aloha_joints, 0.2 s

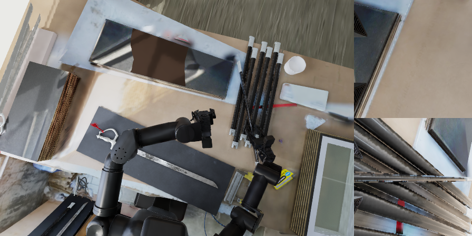R joints -31 -35 7 -65 -13 28 42, 648 -396 40, 73 36 -59, 44 -90 0, 49. L joints 82 171 90 -68 -20 -4 -78, 607 -47 243, 42 -1 -91, -38 91 -18, 59. Camera 417 52 1190, 11 4 -99, 31 -95 0
[1.436, 2.988, 1.568, -1.188, -0.347, -0.070, -1.369, 0.58, -0.547, -0.619, 0.131, -1.127, -0.226, 0.497, 0.728, 0.48]

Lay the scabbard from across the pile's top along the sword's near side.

[1.436, 2.988, 1.568, -1.188, -0.347, -0.070, -1.369, 0.58, -0.563, -0.623, 0.130, -1.108, -0.224, 0.492, 0.741, 0.48]
